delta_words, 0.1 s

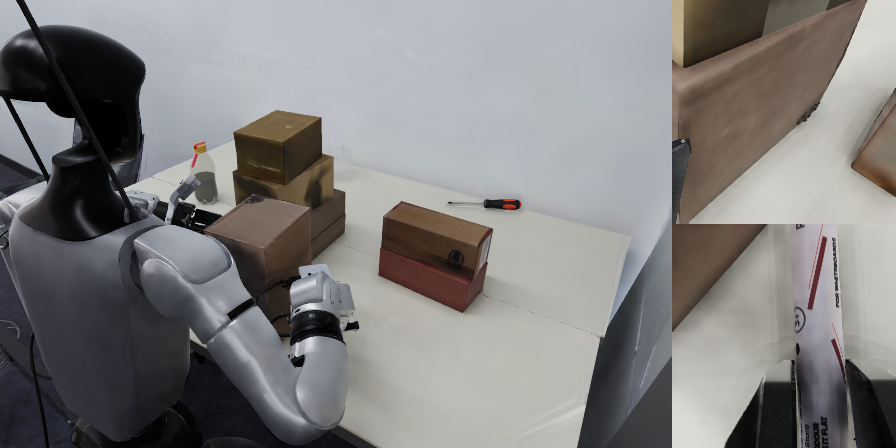R -27 563 598, -16 81 56, 96 1 27, 15. L -216 496 811, 95 30 3, 11 -24 -96, 82. Camera 595, 0 51 86, 100 -1 0

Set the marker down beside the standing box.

R left 1 down 11 near 1 tipaway 0 close 15 L right 0
